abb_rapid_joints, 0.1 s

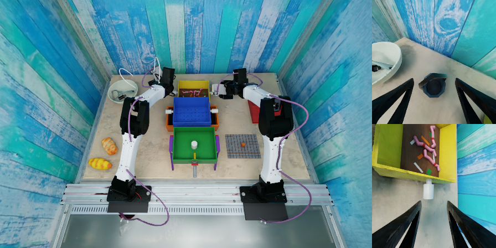R joints 9 129 96 -14 -24 -83, 562 -145 74, 54 50 -67, 78 1 63, 43. L joints -18 141 114 -14 -43 -32, 625 225 92, 73 48 -49, 56 -83 2, 78. Camera -108 22 852, 49 3 -87, 1 -100 -2
T_ROB_R: MoveAbsJ [9.0,129.5,96.3,-14.1,-24.4,-82.5], vmax, fine, tool0;
T_ROB_R: g_MoveTo 43.4;
T_ROB_L: MoveAbsJ [-18.1,141.1,113.5,-13.6,-42.7,-31.9], vmax, fine, tool0;
T_ROB_L: g_MoveTo 78.0;

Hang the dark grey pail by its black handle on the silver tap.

T_ROB_R: MoveAbsJ [8.9,129.4,96.1,-14.7,-24.0,-82.9], vmax, fine, tool0;
T_ROB_R: g_MoveTo 44.4;
T_ROB_L: g_MoveTo 77.7;
